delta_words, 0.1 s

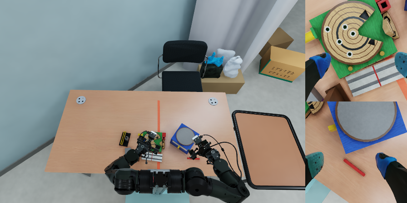R 267 1133 317, -32 82 48, 83 -1 56, 71. L -16 1214 367, 24 87 43, 86 1 -50, 89. Camera 1320, 0 86 51, 100 0 0

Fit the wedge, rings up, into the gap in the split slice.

R right 0 tipaway 0 close 1 L right 3 cw 1 close 2
